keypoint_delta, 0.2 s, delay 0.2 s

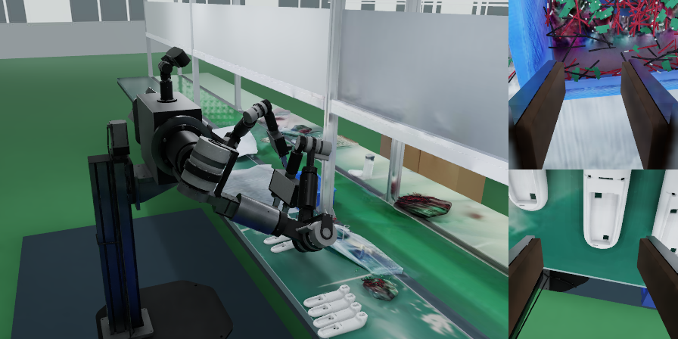R 84 751 1544, -25 97 -1, 50 12 -86, 45. L 137 699 1963, 31 95 12, 22 5 -98, 25. Camera 842, 0 34 94, 100 0 0

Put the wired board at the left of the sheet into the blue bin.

done
